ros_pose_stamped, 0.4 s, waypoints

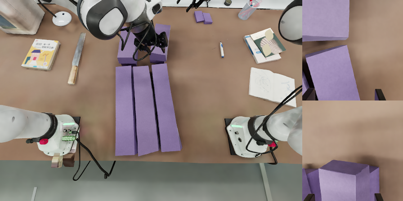R 672 -163 223, -7 51 -86, -14 -86 -49, 70. L 355 -14 229, 7 -41 -91, -14 -91 40, 71. Camera -29 15 695, 28 -1 -96, 1 -100 1
right_pose: {position: {x: 0.6718, y: -0.1628, z: 0.2229}, orientation: {x: -0.962, y: 0.059, z: 0.053, w: 0.260}}
right_gripper: {position: 0.0704}
left_pose: {position: {x: 0.3546, y: -0.0139, z: 0.2289}, orientation: {x: 0.975, y: -0.061, z: 0.049, w: 0.209}}
left_gripper: {position: 0.0705}

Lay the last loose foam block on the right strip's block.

finished: true
